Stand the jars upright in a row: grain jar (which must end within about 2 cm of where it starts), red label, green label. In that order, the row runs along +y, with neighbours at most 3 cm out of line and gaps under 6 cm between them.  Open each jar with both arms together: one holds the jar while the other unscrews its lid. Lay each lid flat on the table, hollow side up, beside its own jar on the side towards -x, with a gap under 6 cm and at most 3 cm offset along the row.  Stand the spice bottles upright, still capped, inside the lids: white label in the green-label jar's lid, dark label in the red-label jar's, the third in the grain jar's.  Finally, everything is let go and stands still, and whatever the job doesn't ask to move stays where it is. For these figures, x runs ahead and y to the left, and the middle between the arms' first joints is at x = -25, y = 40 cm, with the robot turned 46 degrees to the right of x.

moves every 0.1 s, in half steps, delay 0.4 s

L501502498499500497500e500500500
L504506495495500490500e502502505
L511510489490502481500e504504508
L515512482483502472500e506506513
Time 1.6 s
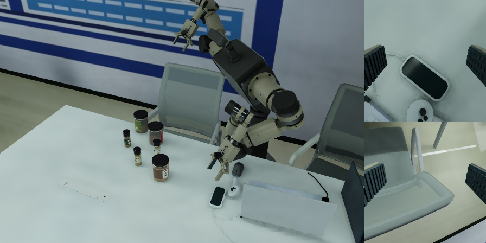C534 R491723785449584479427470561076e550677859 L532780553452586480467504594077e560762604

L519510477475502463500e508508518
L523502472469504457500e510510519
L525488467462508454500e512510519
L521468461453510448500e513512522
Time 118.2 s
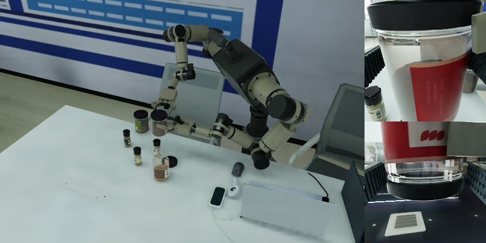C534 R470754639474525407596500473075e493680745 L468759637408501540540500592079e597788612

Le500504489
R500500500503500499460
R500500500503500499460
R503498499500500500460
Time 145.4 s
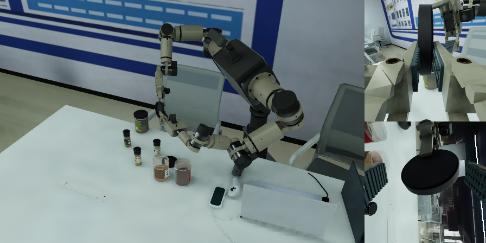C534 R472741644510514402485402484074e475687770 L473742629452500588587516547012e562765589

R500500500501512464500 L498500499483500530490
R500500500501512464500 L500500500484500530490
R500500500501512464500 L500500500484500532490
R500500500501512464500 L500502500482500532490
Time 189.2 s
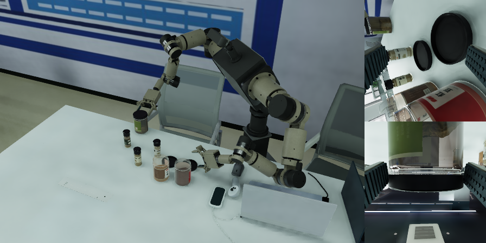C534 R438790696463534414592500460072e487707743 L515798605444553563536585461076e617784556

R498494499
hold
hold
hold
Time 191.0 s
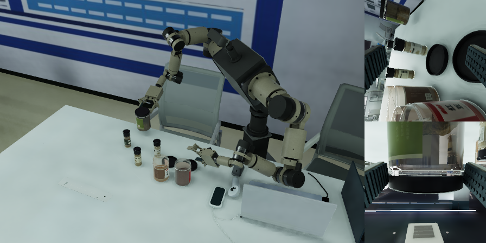C534 R443779687463534414592500460072e492694740 L509790608437536569551586501076e617787563

R507488486 L491490507517492494500
R508490484 L490490509517492494500
R512488479 L487484512522488491500
R510490485e499484508 L491488512519490494500
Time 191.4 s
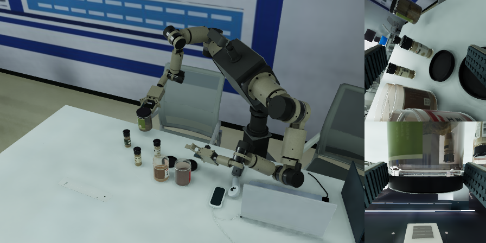C534 R445777684463534414592500461072e493691740 L507787610433528569555581520076e618788567

R510490485e495484513 L491490512519490494500
R511488481500498500490 L487488512522488491500
R511490483 L489488511518492492500
R511490483 L489488513517492494500
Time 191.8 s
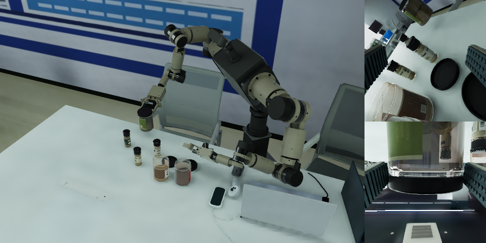C534 R447775680464534413592500461071e495688739 L504784612429522567557574536076e618790572

R514488480 L486486514522488493500
R513488481e496484511 L491488514520490492500
R511488481500498500490e492484516 L489486513519492494500
R510486480 L486486514520490492500
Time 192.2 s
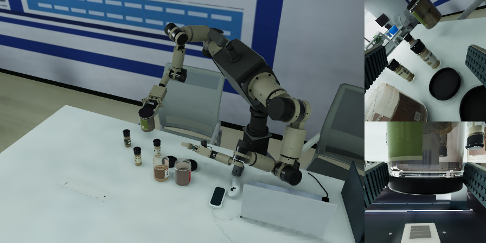C534 R450773676464535413593500462071e496685740 L502781615425516565558564551076e619791578

R511488481 L488486515520490492500
R514488480500498500490 L487486517519490494500
R515488478e497488509 L486486516520490492500
R513488477499498502490e493488514 L487486517520492492500
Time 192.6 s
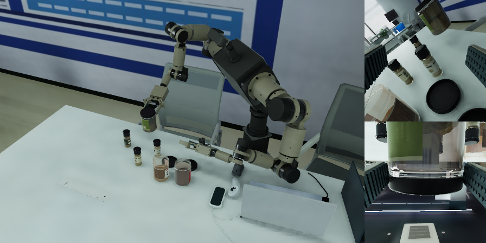C534 R452771672465535413593500463071e496682741 L499778617421510560556552564076e619792585

R507490486 L491490512512494496500
R509490486 L492490510510494497500
R513488481500498500490 L489486513515494495500
R515488478e497490507 L488484515517492494500
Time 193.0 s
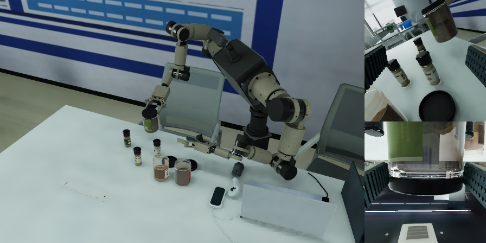C534 R455768667466535413593500464071e498680741 L496775621417506555553538576076e619793594

R513488477498498499490e494490511 L486484514515492495500
R510486478 L487484517512494496500
R512488479500498500490 L488484515512494496500
R513488477 L489484513512494496500
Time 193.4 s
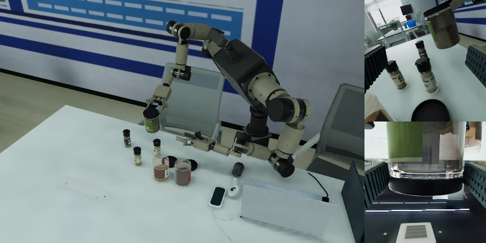C534 R458766664467535412594500465071e499678741 L494772623414504551550528582076e618792601

R512488479500496500490e499492508 L487484512512494496500
R511490483e491492514 L489486511510496497500
R508488484 L489486511507498498500
R510488478 L489484511508496496500
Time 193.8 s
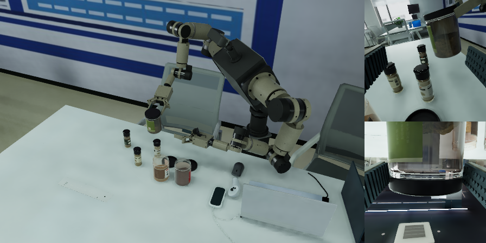C534 R461764658468534412594500466071e500676741 L491769626412502547546517587076e616791609

R513488477500498500490 L489482511510496497500e488490532
R513488477e497494507 L488482510509496499500
R509490482500498500490e490496509 L491488507505496498500
R508490484 L493486508505498498500
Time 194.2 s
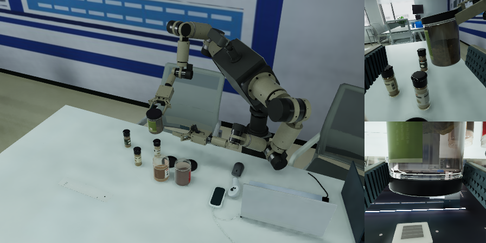C534 R463761654470534411595500468070e500674742 L488766628410501544544510589076e614789615

R509490482500498500490 L491484507
R509490482 L490484505503498499500e490502492
R508490484500498500490 L492486505e493504489
R507492486e491500507 L494488504503500499500
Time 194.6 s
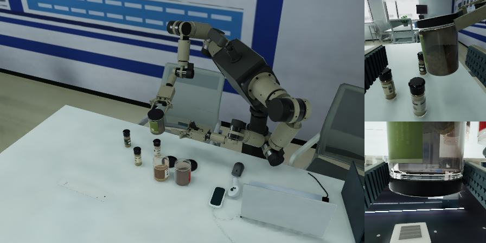C534 R465759650471535411595500469070e501673742 L486763630409501542542505591076e612788620

R505494487499498502490e488502508 L494488504
R503494491 L495492502
R505494493 L495492502502498501500
R505494491500498500490 L495492502e499506485
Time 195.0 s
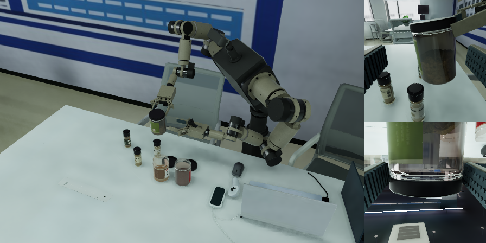C534 R467758647472535410596500470070e502672741 L484760631409501541541503591076e610788620

R503496491 L497492503e498508478
R503496491 L497494501
R503496491e491502507 L497494501
R503496493e488502508 L497494501
